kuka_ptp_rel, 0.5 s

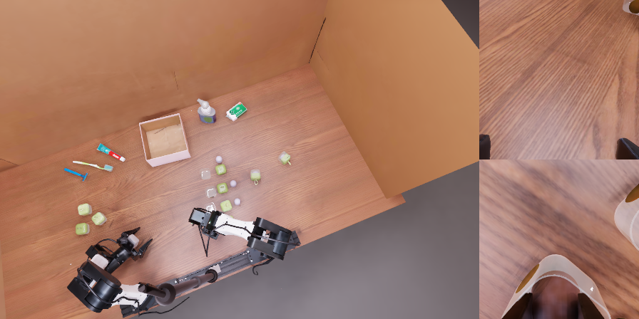R joints 49 88 42 -36 0 3, 174 -61 36, 10 9 -99, 70 -71 0, 23. L joints 33 104 32 -31 65 103, 241 224 51, 42 -81 -41, -89 -47 1, 70. Camera 3 -113 1429, 28 -11 -95, -37 -93 0

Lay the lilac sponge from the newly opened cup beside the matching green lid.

R: PTP_REL {A1 -0.07, A2 -10.67, A3 -0.29, A4 -3.83, A5 -0.12, A6 0.44}
R: GRIP(21.7)
L: PTP_REL {A1 0.00, A2 -0.05, A3 0.00, A4 0.00, A5 0.00, A6 0.00}
L: GRIP(70.4)
